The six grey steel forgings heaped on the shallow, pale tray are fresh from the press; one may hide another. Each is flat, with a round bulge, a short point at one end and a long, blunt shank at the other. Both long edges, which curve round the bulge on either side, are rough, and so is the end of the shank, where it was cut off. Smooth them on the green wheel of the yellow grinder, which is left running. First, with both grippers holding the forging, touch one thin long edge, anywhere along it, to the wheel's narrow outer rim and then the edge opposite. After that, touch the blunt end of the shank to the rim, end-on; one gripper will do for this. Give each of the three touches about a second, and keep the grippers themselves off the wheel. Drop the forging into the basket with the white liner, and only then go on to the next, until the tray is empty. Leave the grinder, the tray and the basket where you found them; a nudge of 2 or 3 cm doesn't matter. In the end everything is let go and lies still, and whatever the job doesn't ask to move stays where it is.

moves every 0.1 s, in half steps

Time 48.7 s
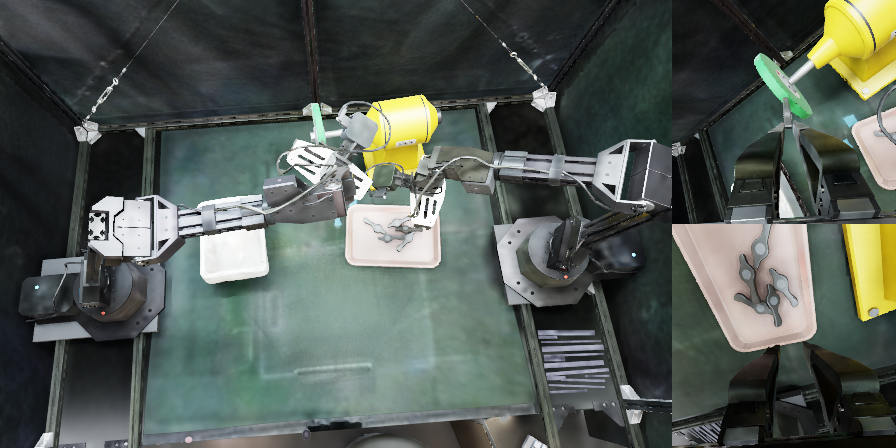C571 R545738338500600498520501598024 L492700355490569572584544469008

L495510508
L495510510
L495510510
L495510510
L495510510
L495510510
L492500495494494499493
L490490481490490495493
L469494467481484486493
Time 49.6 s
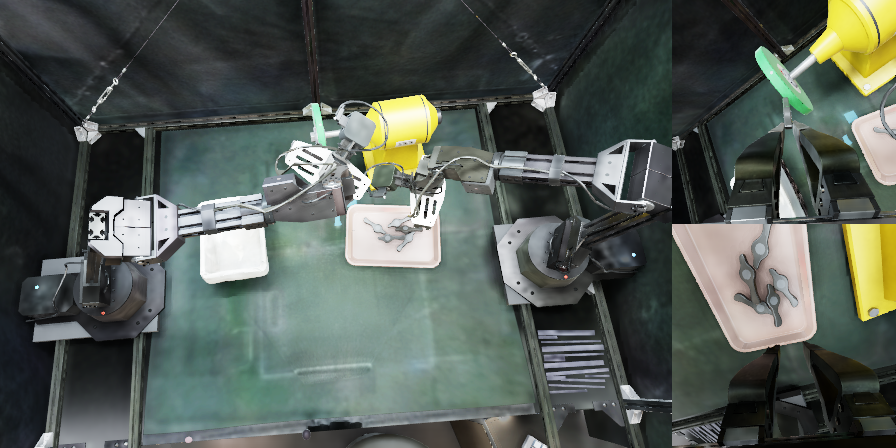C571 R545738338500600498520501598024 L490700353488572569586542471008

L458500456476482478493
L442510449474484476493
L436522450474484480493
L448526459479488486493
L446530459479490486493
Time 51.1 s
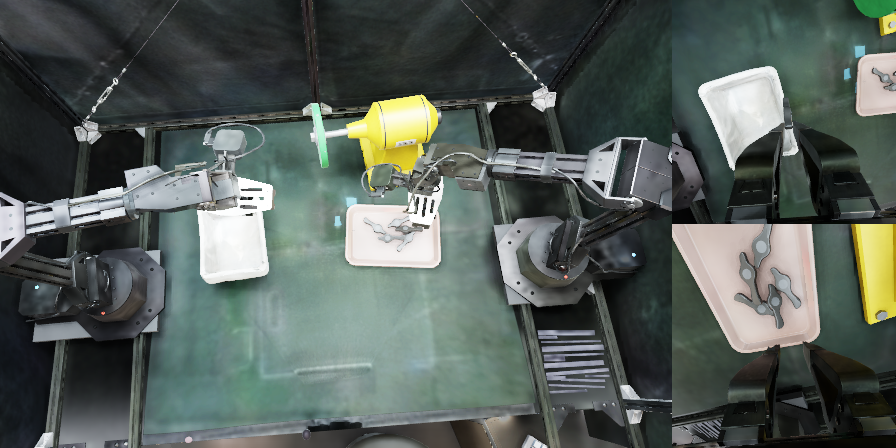C571 R545741339502600494520505598024 L455711331509595529600493494008

R500514498490500497500 L451546463479488488493
R500512498490500497500 L457554466477488488493
R500510498488500497500 L459568466475488486493
R500510498490500497500 L467566471477490490493
R500510498490500495500 L478574478477488488493
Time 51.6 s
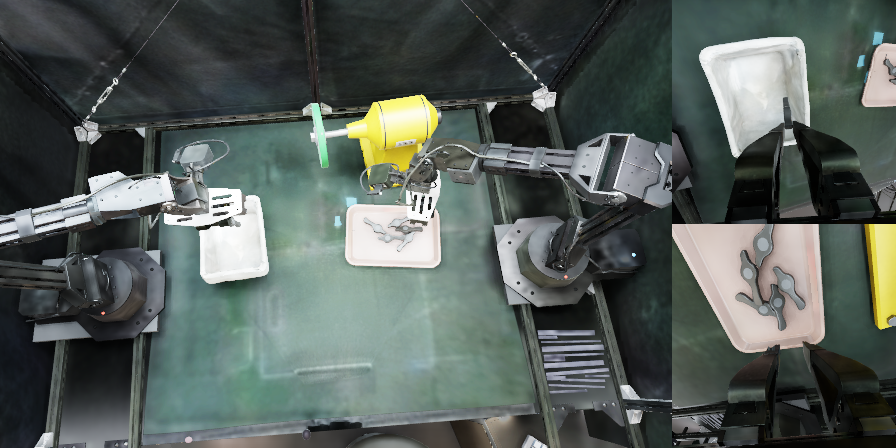C571 R545743339505599486521513597024 L444720326519597516598479507008

R500512496488500495500 L488588481473488485493
R502508496490500497500 L493570485479492490493
R502508498490500497500 L497562490486496497493
R500510498488500497500 L501562488492502501493
R500512498484500495500 L503548490496502504493
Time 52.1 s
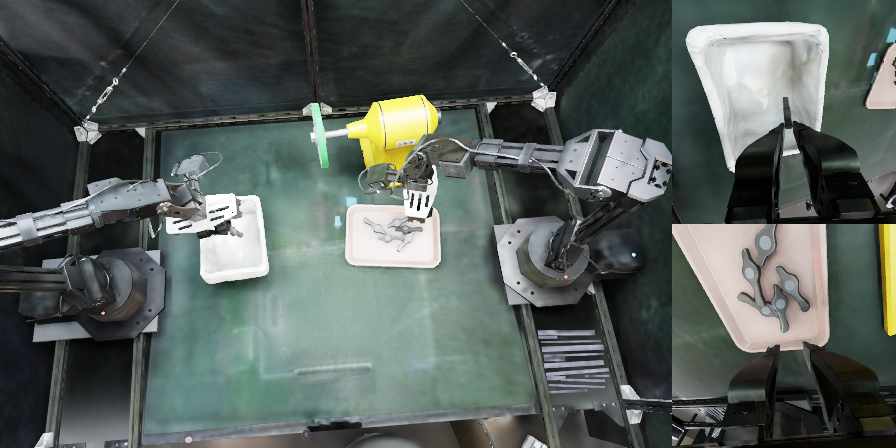C571 R545746338507597478521520596024 L442732325528596507594471516008

R500512498484500495500 L501534492495502506493
R502514496484500495500 L501524492495502506516
R502512496484500495500 L501522490495502506516
R500512496484500495500 L501504490495502506513
R500510498486500497500 L499492490495504508500
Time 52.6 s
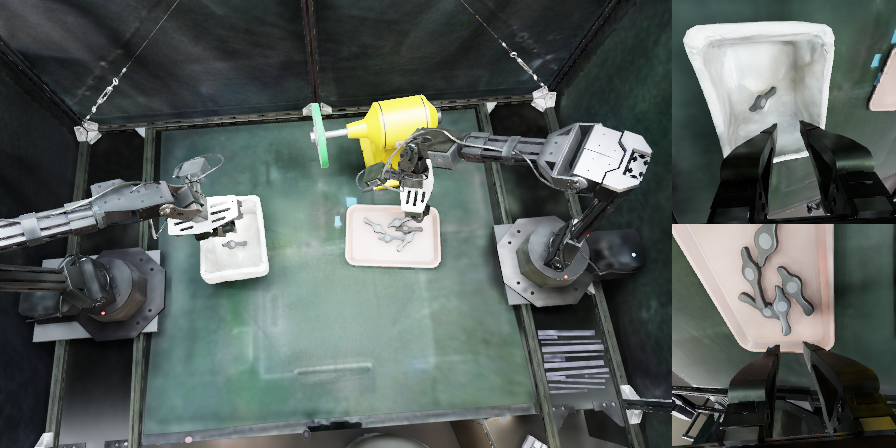C571 R545748338511594467522530593024 L441733324526596507595473516022

R502508496490500497500 L501488492495502506500
R502504496492500499500 L508480497
R500504496494498499500 L510476499
R500504496494498499500 L510476499
R500502496 L510478499
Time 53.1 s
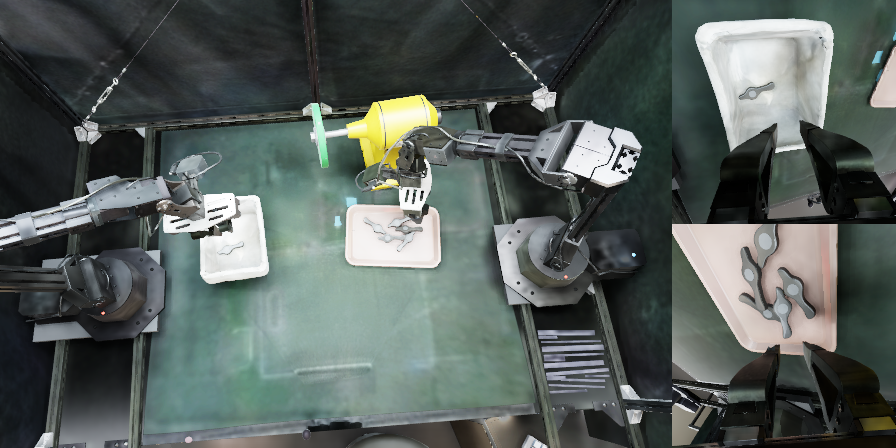C571 R545750338512592463522534591024 L441730324525597506595475516022

R502502496494500497500 L510480499
L510480497
R502502498 L510482497
R500500498496500500500 L510486499
L510492499
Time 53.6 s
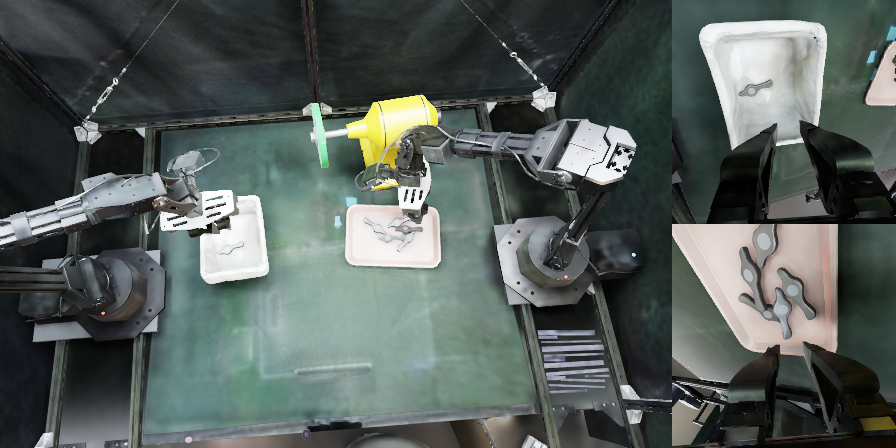C571 R545750338513591461523536590024 L441726324525597506595475517022

L510496499
L510498499
L510498499
L508500497
L506500497
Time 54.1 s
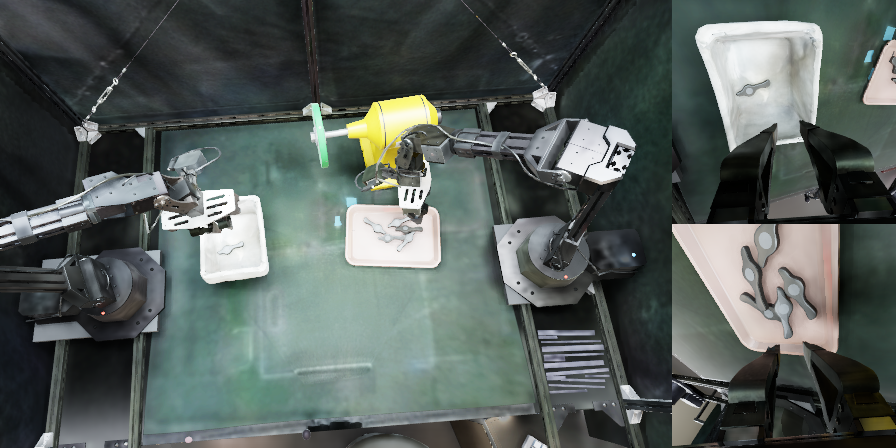C571 R545750338513591460523536590024 L442725324525597506595474516022

L504500498
L500500500
hold
hold
hold
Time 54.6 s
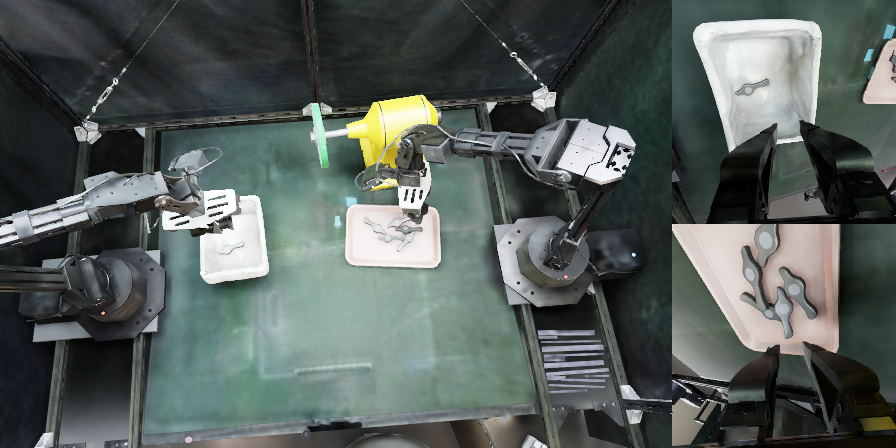C571 R545750338513591460523537590024 L442725324525597505595475516022

hold
hold
hold
hold
hold
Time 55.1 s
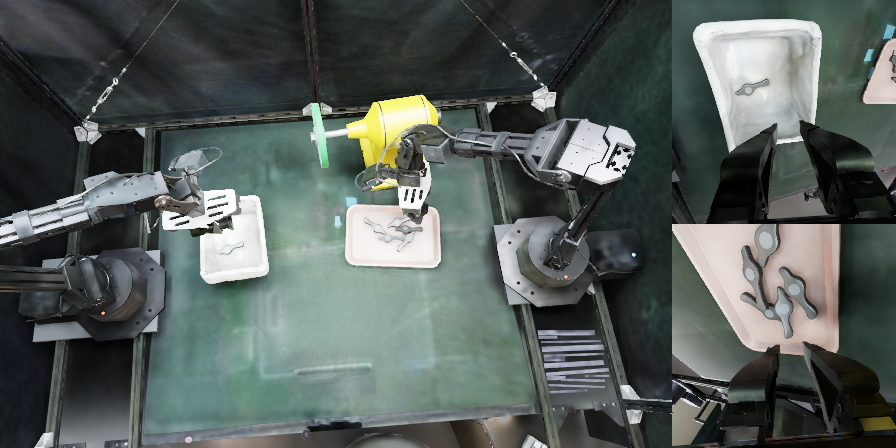C571 R545750338513591460523537590024 L442725324525597505595475516022

hold
hold
hold
hold
hold
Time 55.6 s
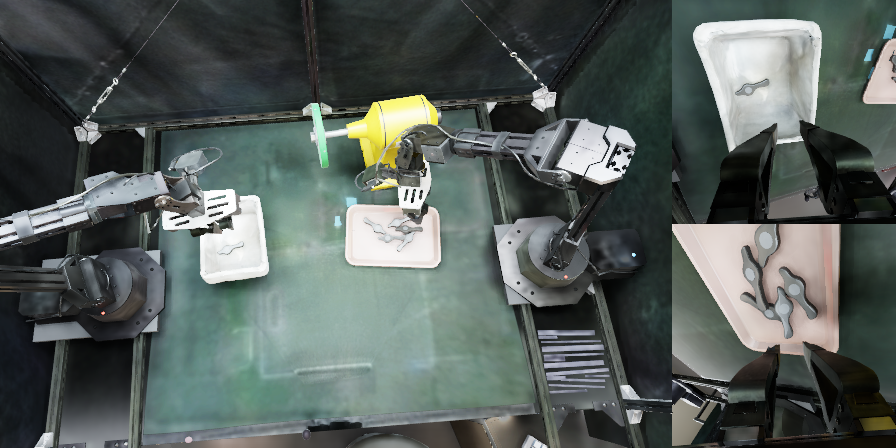C571 R545750338513591460523537590024 L442725324525597505595475516022

hold
hold
hold
hold
hold
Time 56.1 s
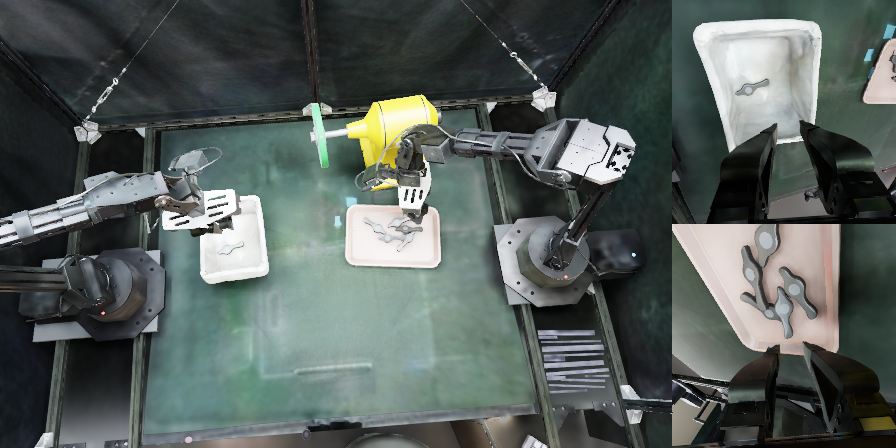C571 R545750338513591460523537590024 L442725324525597505595475516022

hold
hold
hold
hold
hold
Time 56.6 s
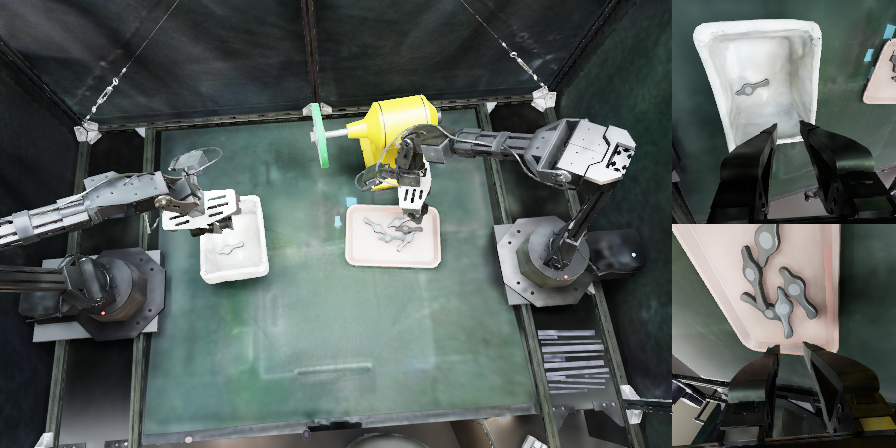C571 R545750338513591460523537590024 L442725324525597505595475516022

hold
hold
hold
hold
hold
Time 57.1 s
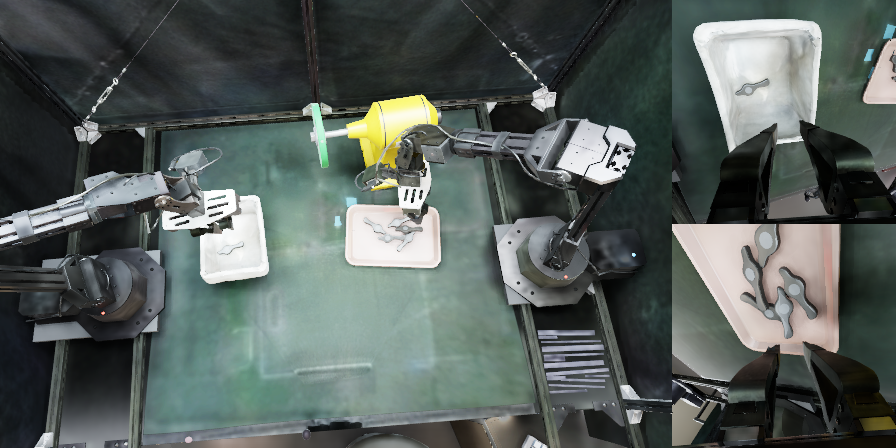C571 R545750338513591460523537590024 L442725324525597505595475516022

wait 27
R502508496 L502488500500500496500
R505514494 L504474500501500494500
R507518491 L512466505503500484500
R507518489 L519464514504500474500
R507520487 L528464523505498468500
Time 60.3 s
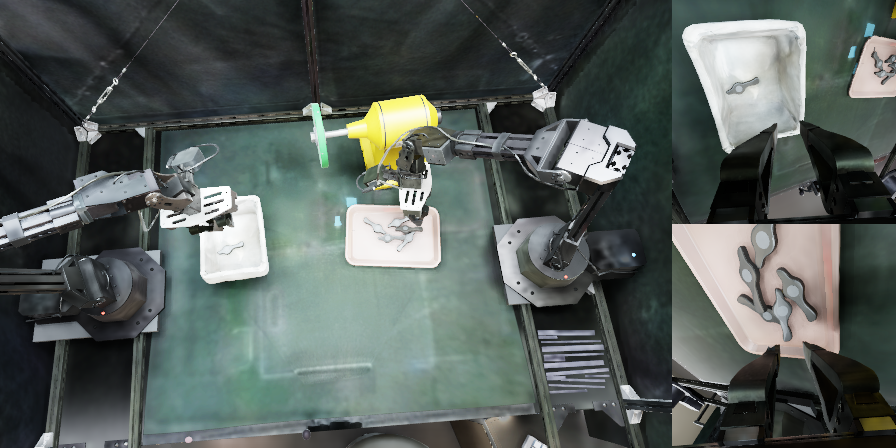C571 R545752337512591460524536590024 L444721324534594506593465514022

R509522487 L528468525505498470500
R509522485496498500500 L532474525503496470500
R507524485 L536476525503498470500
R507524485 L540476528503498470500
R507524485 L541478530505498470500
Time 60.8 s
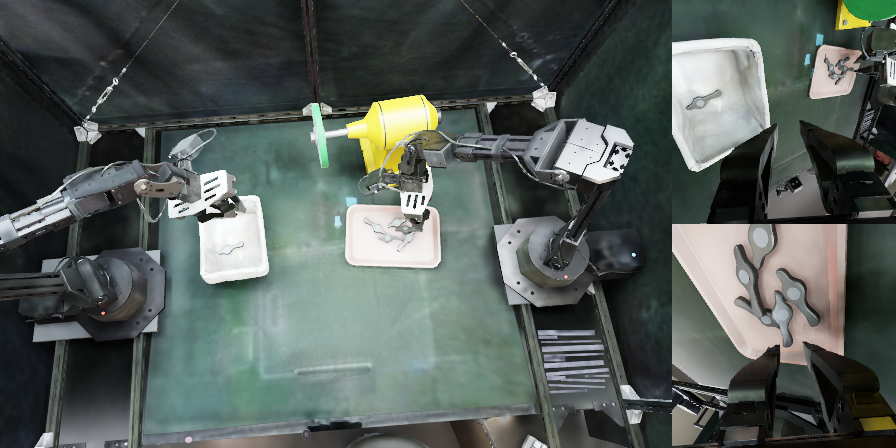C571 R546755336511591460524537590024 L452714330554583509582445513022

R507524485 L539480530505496470500
R508524483 L538484528503496472500
R507520487 L524490518500496482500
R505514488 L521492516500498482500
R505510490 L519492514502498480500
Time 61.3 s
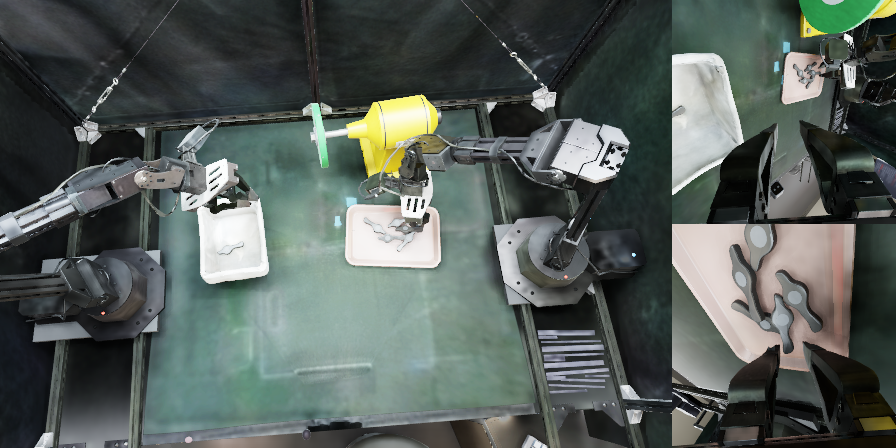C571 R546757335511591460524537590024 L458711334568573511572431512022

R507510491 L517494516502496482500
R507510491 L513494513502496482500
R507508491 L513494511502498480500
R505506492 L513494513500498480500
R503504494 L513494513500496478500
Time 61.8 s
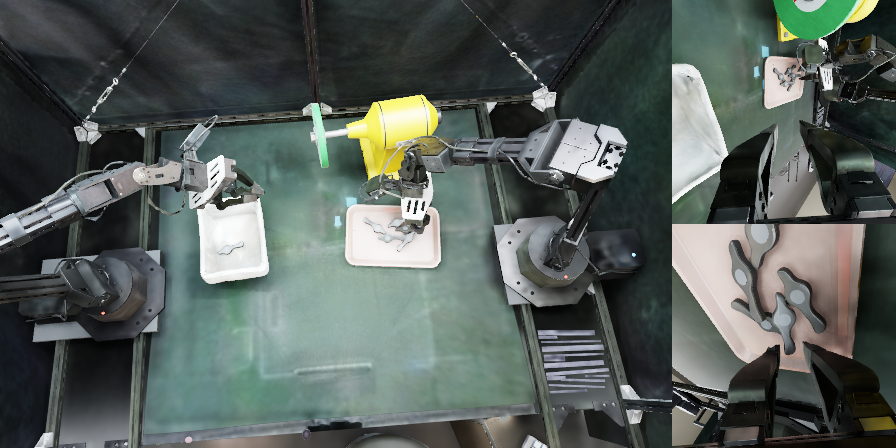C571 R547758334512591459523537590024 L461709336577563512562422510022

R502502496 L513494513500496474500
L507496511500496480500
R500500500500500500476 L503498508497494490500
R500500500500500500476 L500500504496496496500
R500500500500500500487
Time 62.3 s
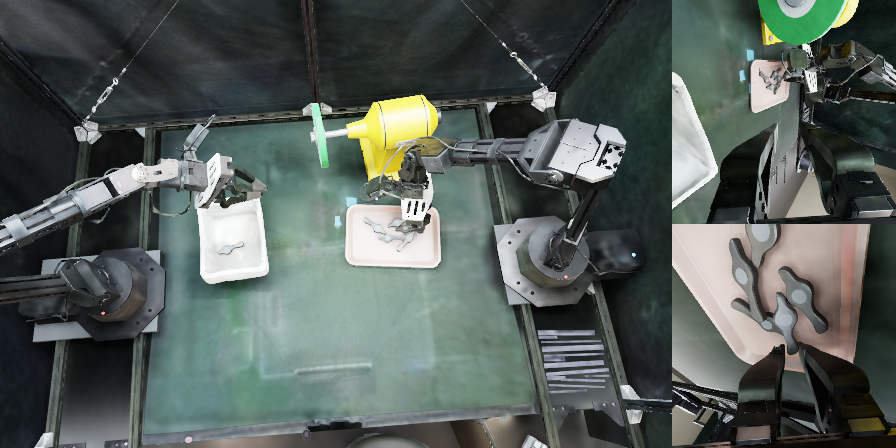C571 R547758334512590459523538590013 L463708338583554514553416511022

R500500500500500500487
R500500500500500500487
hold
hold
hold
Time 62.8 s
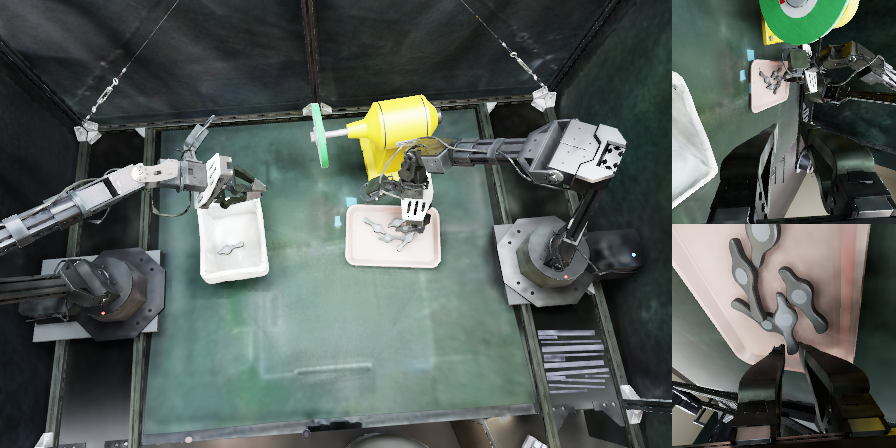C571 R547758334512590459523538590013 L463709338583554514553416511022

hold
hold
hold
hold
hold
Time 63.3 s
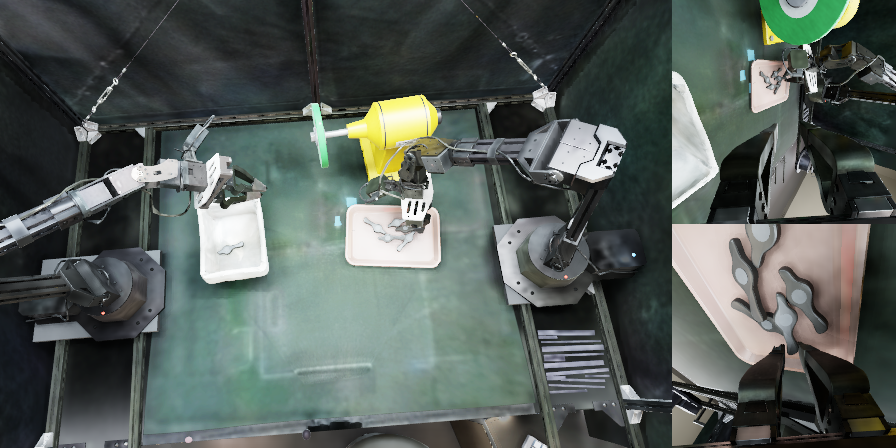C571 R547758334512590459523538590013 L463709338583554514553416512022

hold
hold
hold
hold
hold
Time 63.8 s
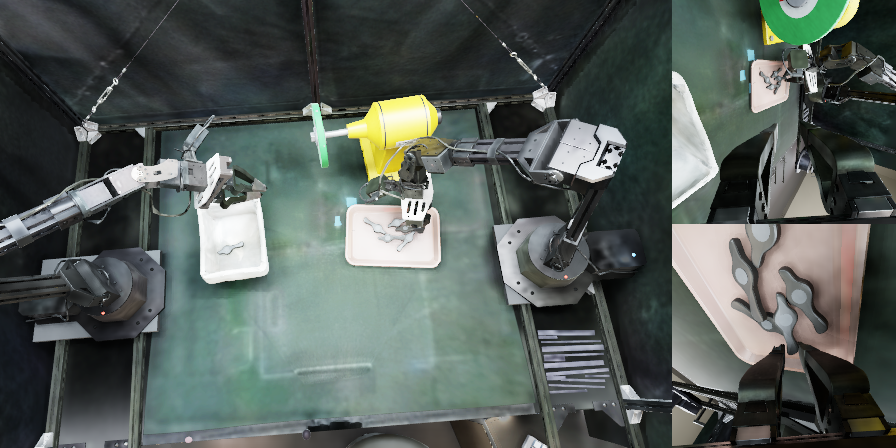C571 R547758334512590459523538590013 L463709338583554514553416512022

R501484492 L516506522503500494500
R504468482 L530510541503500488500
R489442489506498505490 L539512552499498484500
R474424500511496509490 L541504554500496480500
R475440508509498509490 L533492539499496484500
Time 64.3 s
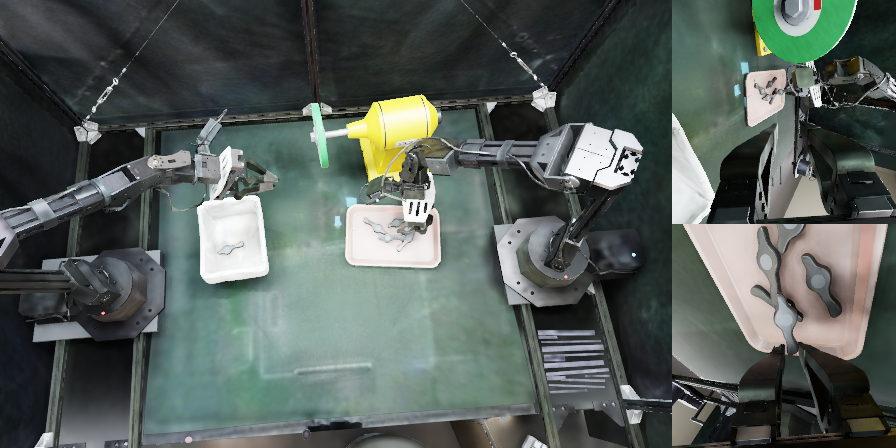C571 R547751331513591460521536591013 L469713345587548514547412510022

R456442518511496511490 L526488526499496486500
R443438527513498513490 L526486520501498486500
R431430528515496513490 L528488521503500484500
R425430529515494515490 L526486518501500484500
R423432533515494515490 L523484514501498484500
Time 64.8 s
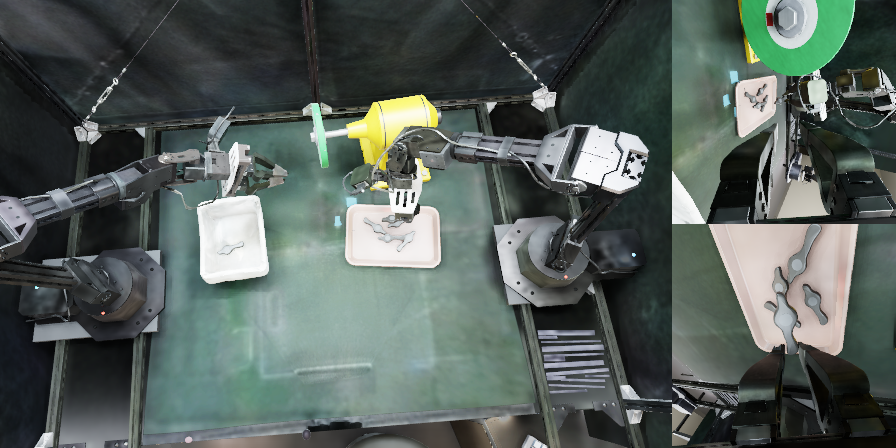C571 R536741336509594468515531594013 L473715349590541515540409509022

R425436533515496513490 L521484512501498484500
R425438533513496511490 L519484510501500484500
R425440533513496511490 L520488504501500484500
R425440533513496511490 L518488504501500484500
R424440535515496511490 L516490501501500484500
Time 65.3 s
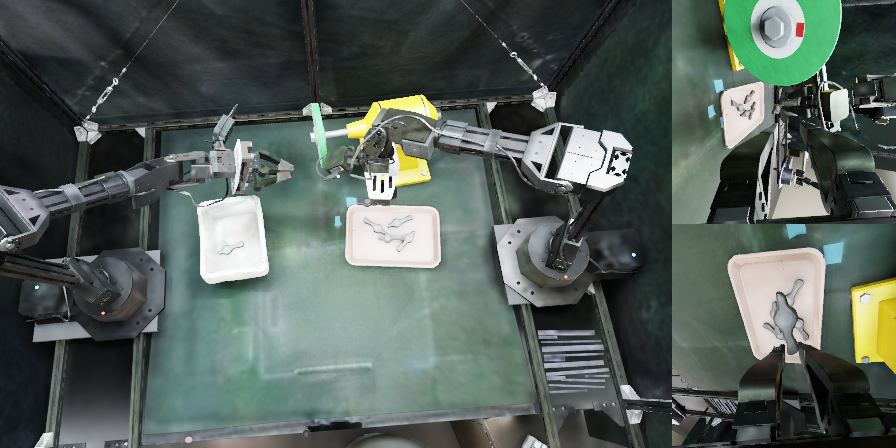C571 R522730342504597476508523597013 L476714352593531517530405508022

R424440535515496513490 L514494499501500484500
R426440535515496513490 L512496497499502486500
R430444540513496513490 L514494495499502486500
R436450540513496511490 L514492495501502486500
R444456537511498509490 L512492495501502488500
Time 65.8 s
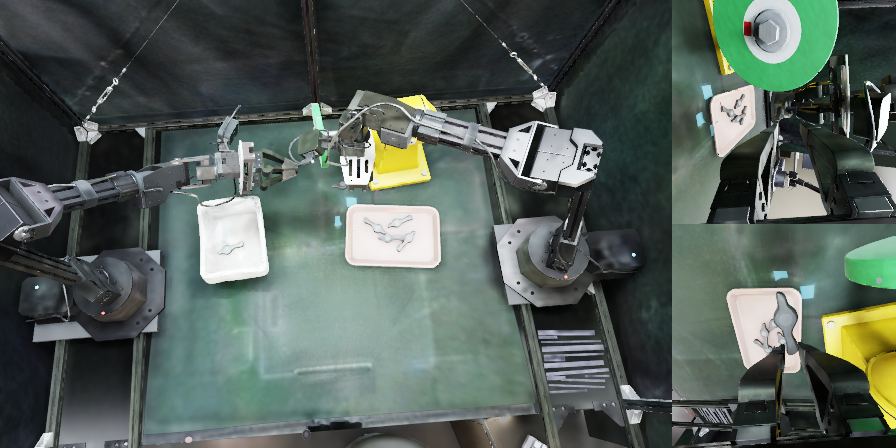C571 R509722349500599484503516599013 L479714353596523518522403507022

R455460532511498509490 L511494491501502490500
R468468521507498509490 L509492491501502492500
R472470518507496509490 L509494489501502492500
R474472520509496511490 L511492489501502490500
R474472520509498511490 L511492491501504490500
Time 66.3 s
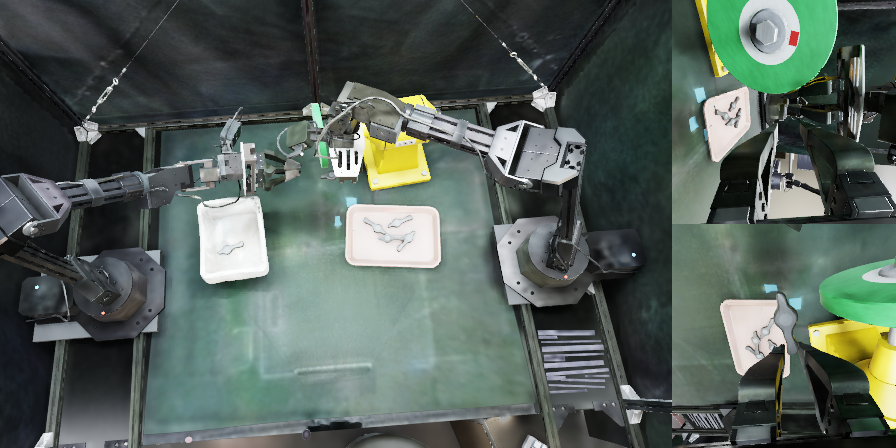C571 R504719353498599488500512599013 L480714353597518518517402507022

R474472518509498511490 L509492491501504490500
R476474516509498509490 L509490491501502490500
R481474512507498509490 L507490493501502492500
R485476509505498509490 L511492491501502488500
R487478507505500507490 L517494492501502484500
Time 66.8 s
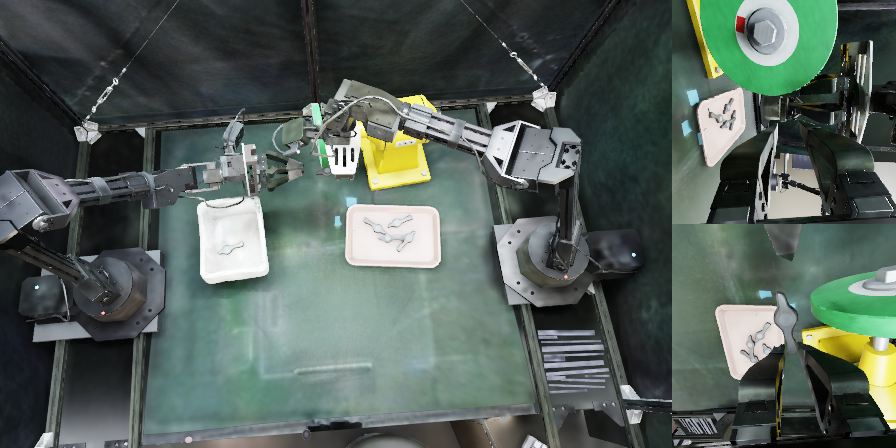C571 R502719354496600491498509600013 L482715353597513518512401506022

R487478507503500506490 L515492489501502486500
R489478505503502506490 L509490491501502492500
R491478505503502506490 L503490490
R494482503503502506490 L503490490
R494484503 L503490490
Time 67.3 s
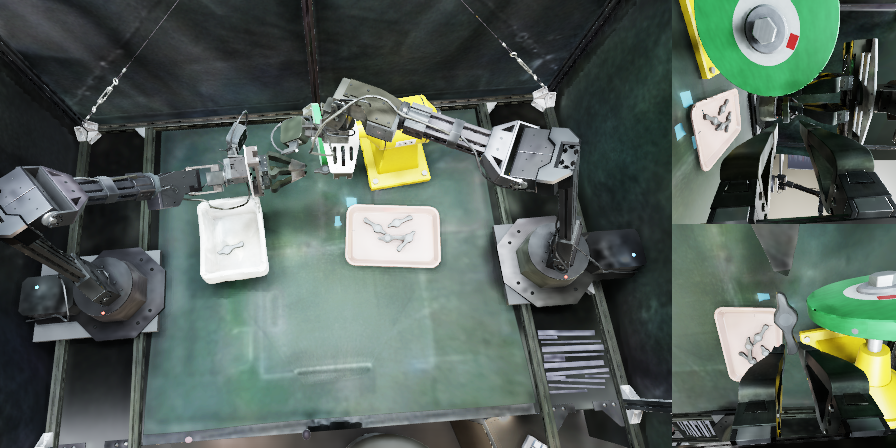C571 R501718355495600492497508600013 L483715353598510518509401506022

R498486502 L503490490
R500488500 L503490492
R500490498 L503492494
R500492498 L500492496
R500496498 L500494498
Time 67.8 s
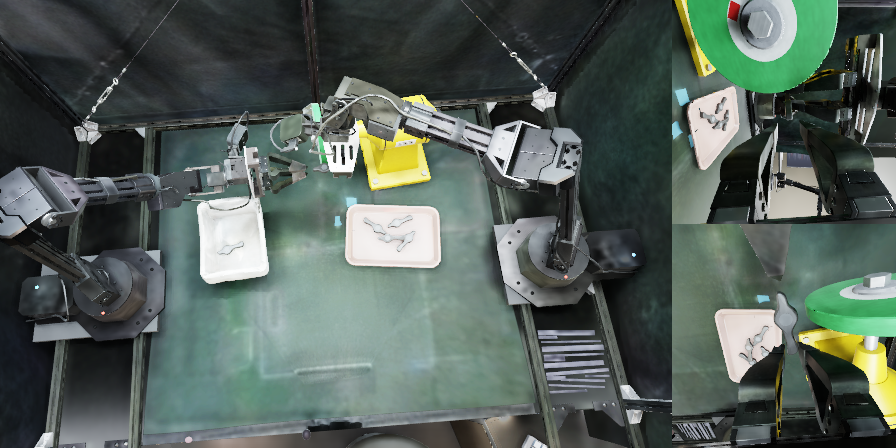C571 R500716355494600493498507600013 L483714352598509517508400506022

L500496498
hold
hold
hold
hold
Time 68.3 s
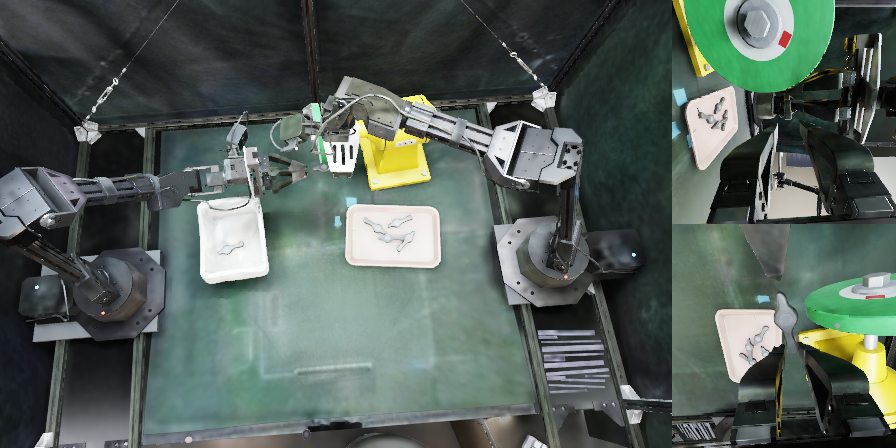C571 R500716355493600493498507600013 L483714352598508517507400506022

hold
hold
hold
hold
hold
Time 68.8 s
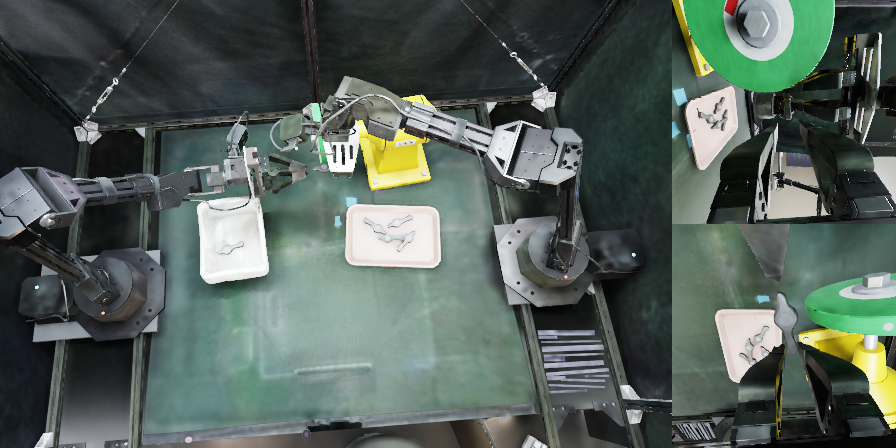C571 R500716355493600493498507600013 L483714352598508517507400506022

hold
hold
hold
hold
hold
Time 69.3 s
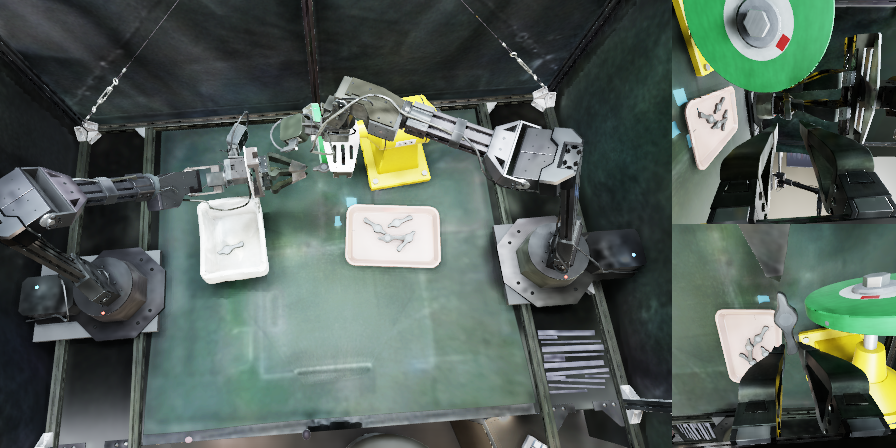C571 R500716355493600493498507600013 L483714352598508517507400506022

hold
hold
hold
hold
hold
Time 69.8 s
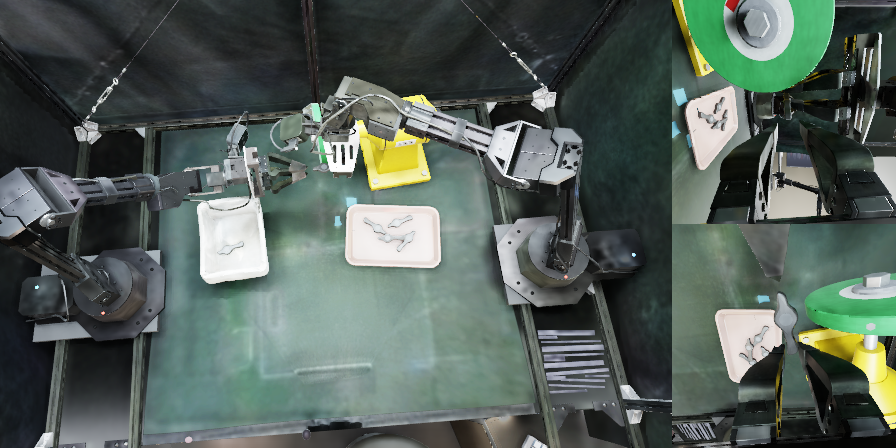C571 R500716355493600493498507600013 L483714352598508517507400506022

hold
hold
hold
hold
hold
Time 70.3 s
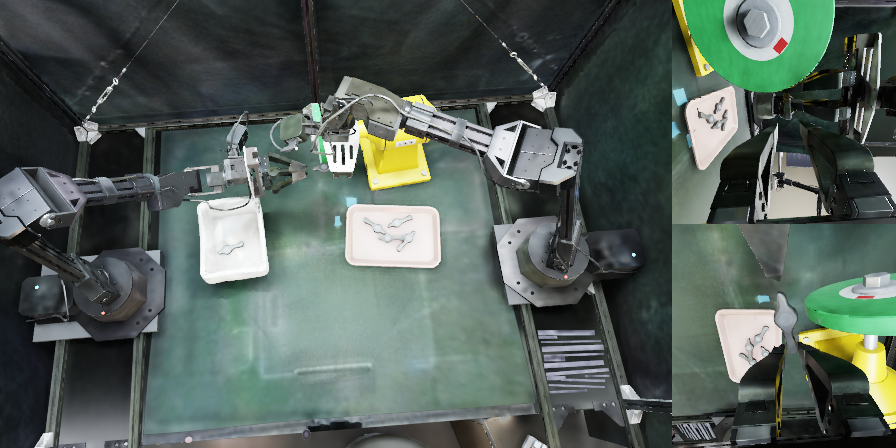C571 R500716355493600493498507600013 L483714352598508517507400506022

hold
hold
hold
hold
hold
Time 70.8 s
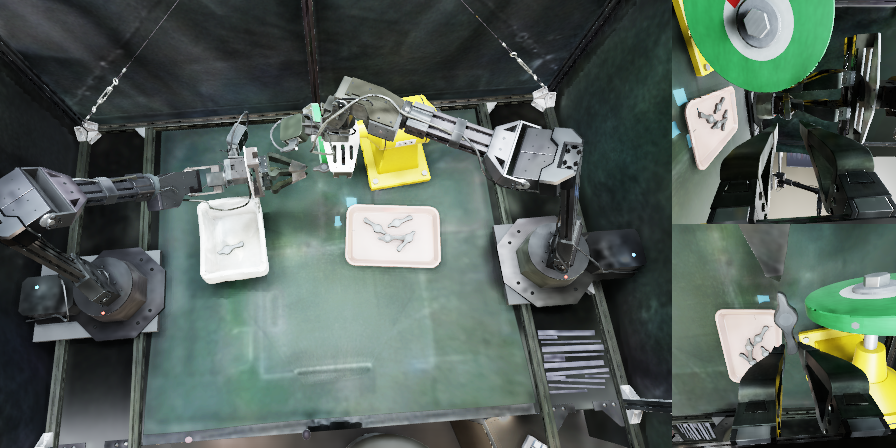C571 R500716355493600493498507600013 L483714352598508517507400506022

hold
hold
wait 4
L512500503502502502500
L524498506505504507500
L535500509505504507500
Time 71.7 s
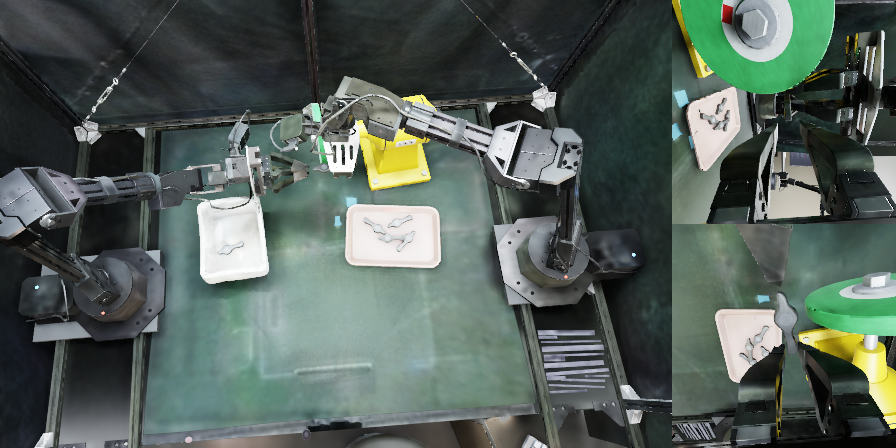C571 R500716355493600493498507600013 L485714352598510516510401504022

L537502509
L532504507
L520500506
L509500507
L507498507
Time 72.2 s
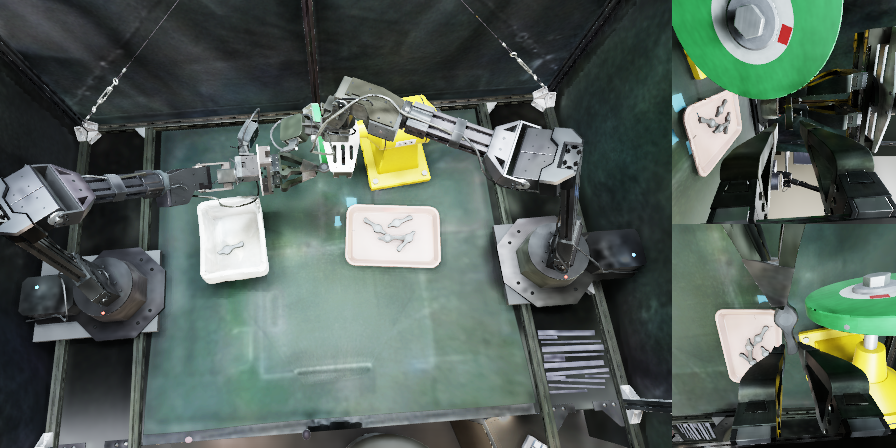C571 R500716355493600493498507600013 L489714352598511515511401503022

L507498507
L505498507500500500477
L505498507500500500477
L504498504500500500489
L504500502500500500492
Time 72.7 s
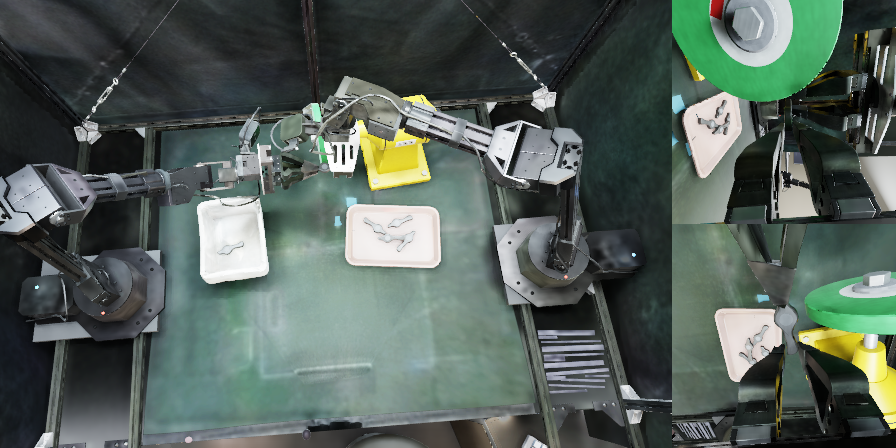C571 R501716355494600493498507600013 L489714353598511515511401502008

L502500502498498500493
L502500502498500500492
R498502504498498498490 L499500508498498496493
R497504510496498496490 L499504512497496494492
R495504510 L499504510496496496493
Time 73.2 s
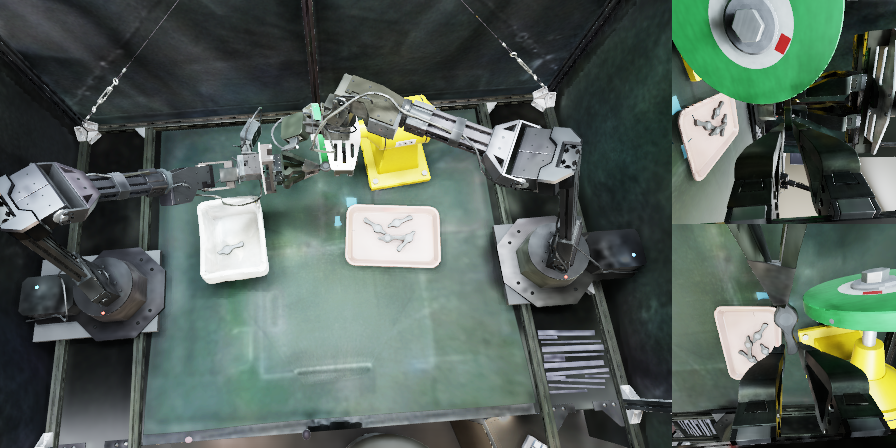C571 R501716356495600492498508600013 L490714354598509516509400504008

R493506513496498498490 L497506512
R491508515496498498490 L495508516498498498493
R491510511 L495508514
R489508513 L495508514
R491508515 L495506516
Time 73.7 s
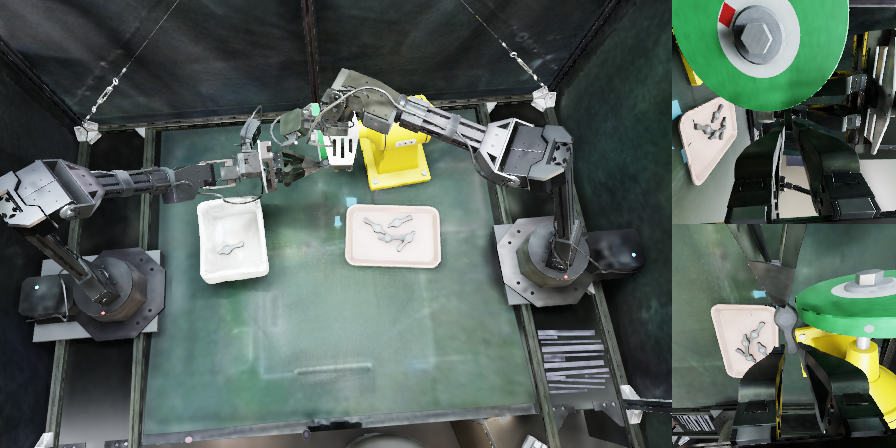C571 R501717358497600491497509600013 L490715356598508516507400506008

R491508513 L495506512
R491504507 L495506508
R491504509 L495504510
R491502509 L495502508
R491504509 L495502510
R491502509 L495502510
R491502509 L495504510
R491502509 L495504510
R491502509 L495502510
R491504509 L495502510
R491502509 L495502510
R491502509 L495502510
R491502509 L495502510
R492492497512498505490 L496490496512498503493
R495480486522498506490 L499478484522498504493
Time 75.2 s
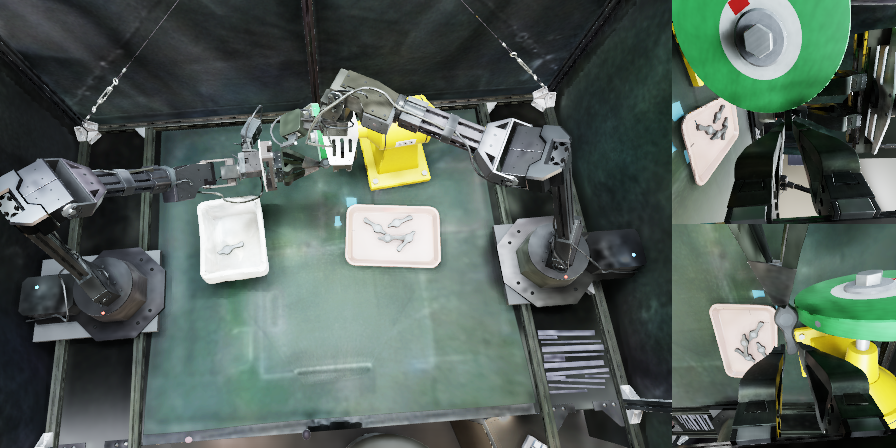C571 R501717358497600493497507600013 L490715356598509516508400502008

R492454495535498509490 L499450494536498505493
R489430507541500510490 L493430505540498506493
R487426531543500510490 L489426529542500506493
R485428551545498510490 L490426547544500506493
R482440561545498510490 L487440555548500506493
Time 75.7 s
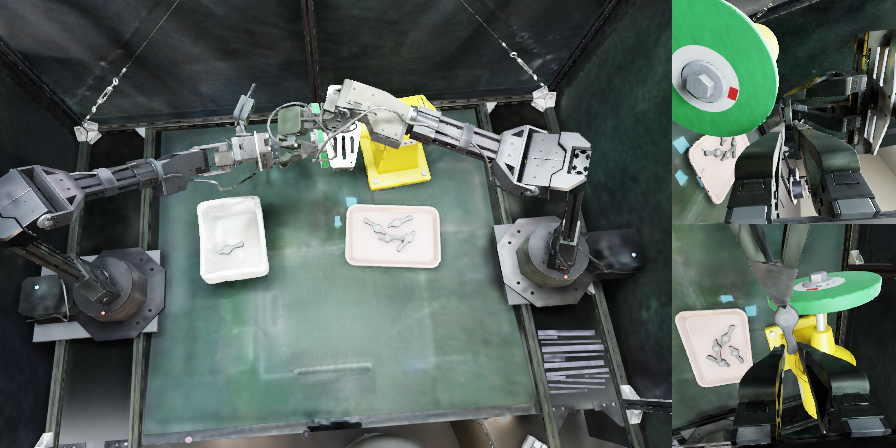C571 R500705364492597522497477597013 L489704361598509519514404474008

R481452554545498510490 L487450553548500506493
R484464547547498510490 L490464543548500506493
R484476539547498510490 L493472537548500506493
R487484531545500510490 L493482530548502506493
R487490527545500508490 L496490526546502506493
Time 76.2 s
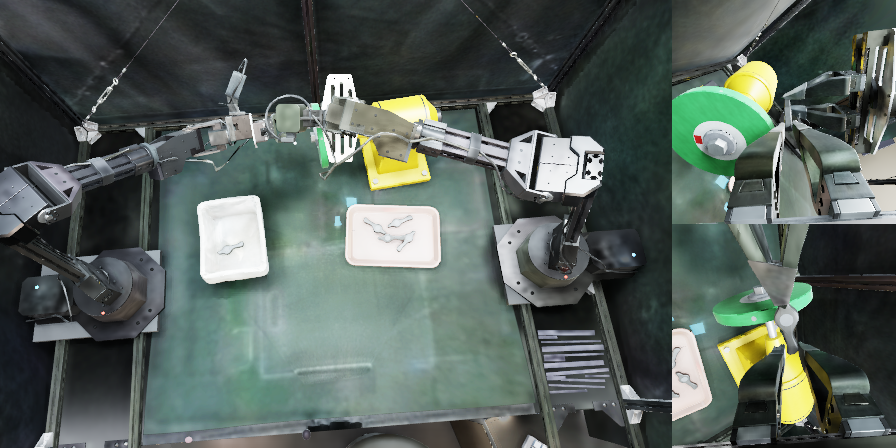C571 R498700374486584553499446584013 L487698370597507522519420444008

R490494521545498508490 L496492520546502506493
R490494517545498508490 L499494516546500506493
R492498517545496508490 L499496514546500506493
R491496515545496508490 L499496514546500506493
R491498515548498506490 L499498514544502506493
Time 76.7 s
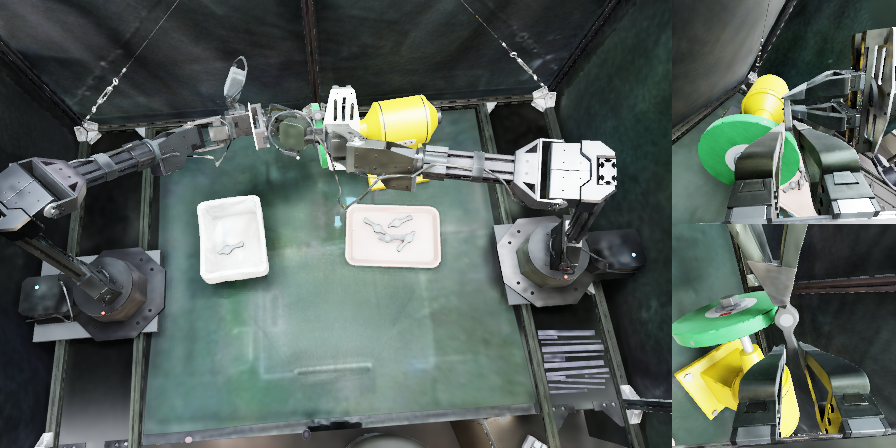C571 R497700378482564575503424565013 L486699374597505524522441422008

R491498515548498506490 L497500514544502506493
R493500509532496503490 L499498508530502503493
R491506509532496503490 L497504506528500505493
R491508509538498503490 L497510506534500505493
R491510507532498503490 L498508504526500504493
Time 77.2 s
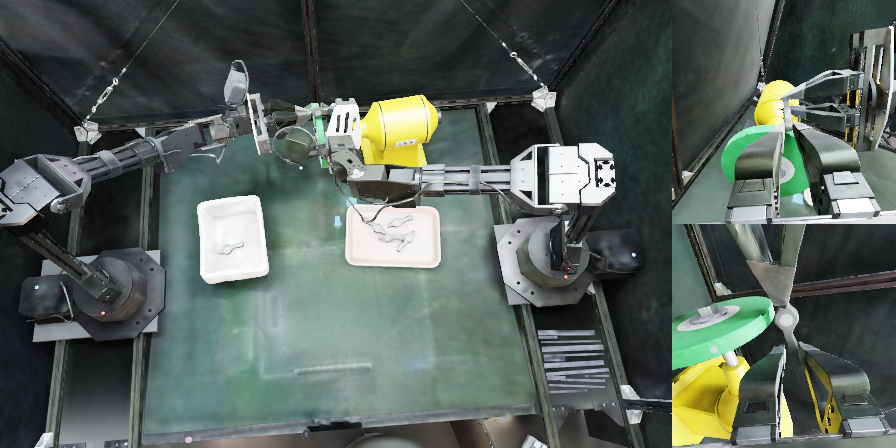C571 R497700381479539590508409541013 L486699376597502524523467408008

R492514503518498500490 L496514504512500503493
R492516503510498499490 L496516502
R492516503506498497490 L496514502
R492512503506498497490 L498510500
R492510501506498497490 L496508498
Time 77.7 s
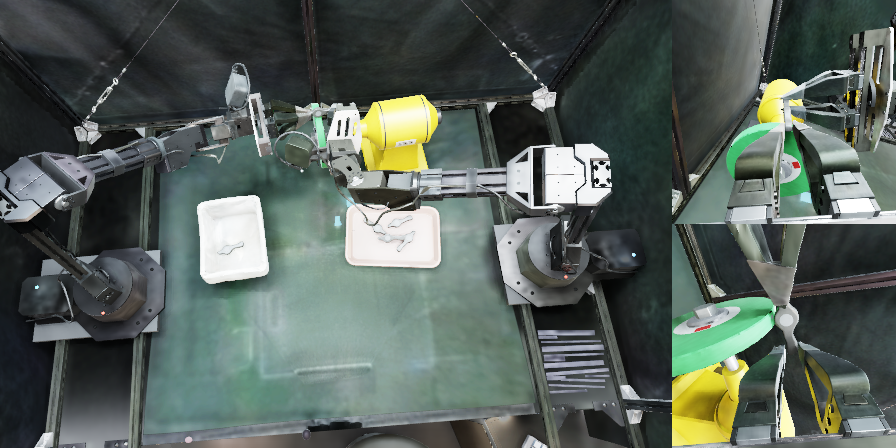C571 R497701381478535591508408538013 L486701377597502523523470407008

R492508501 L496508498
R492508501 L496506500
R492510499 L496506500
R492508497 L498506498
R494508497 L498506496
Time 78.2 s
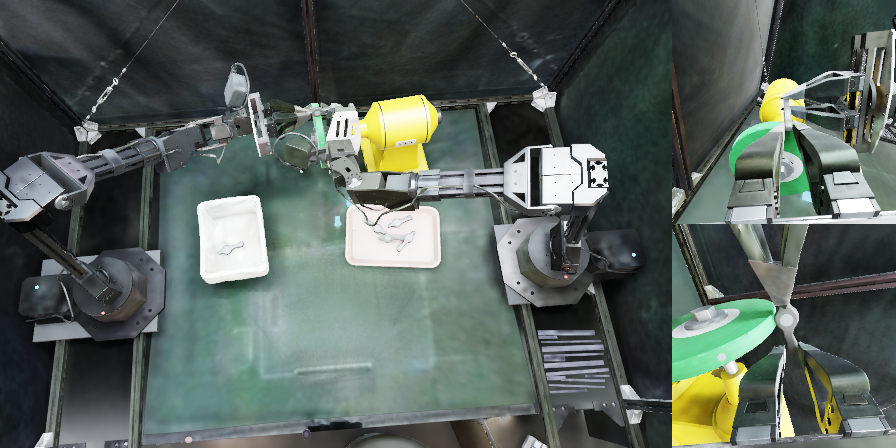C571 R497701382478533592508407535013 L486701377597502524524471407008

R494506497 L501502494
R496506496 L501502494
R498506496 L501502494
R496506496 L501502494
R496506496 L502504496
R498506496 L502502496
R498508496
R498506496
R498506496
R498504496
R498494498 L502490498
R498484498 L502478500
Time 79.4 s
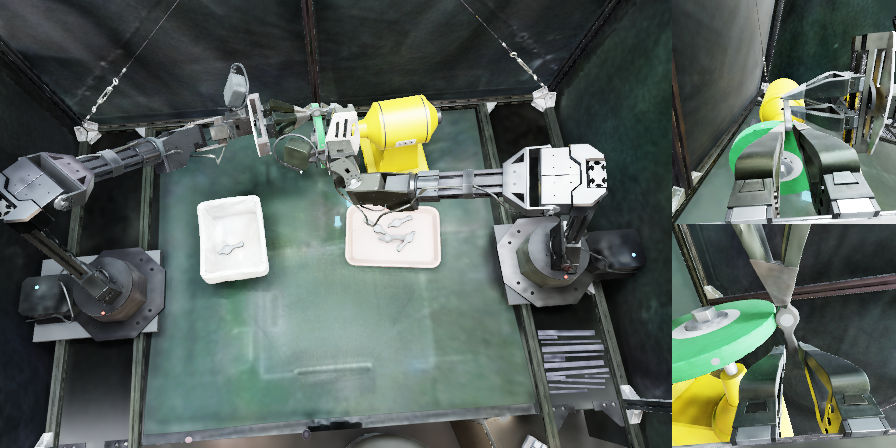C571 R496701382478532592507406535013 L485701377597503524524470408008

R498480500498500500514 L502476500
R498474502498500502512 L502472502
R503468484500502504509 L502472504
R515464469 L497472512506498497493
R525464448497500494500 L491466513501500510493
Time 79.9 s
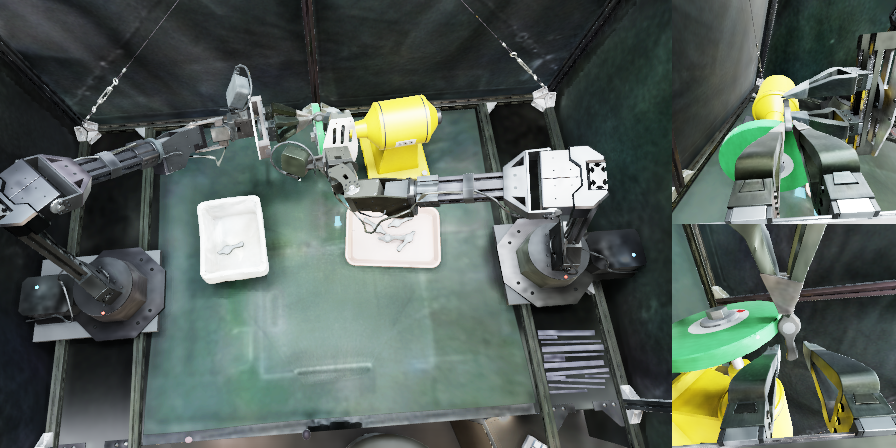C571 R495700376477534591504407536024 L487701374598506521522469408008

R536464433492496483500 L489458509498504524493
R534472457493498487500 L489458513500502518493
R542492462492496483500 L487456513506500521493
R550508460490494475500 L487456509506498525493
R547506466490496479500 L487454509508498523493
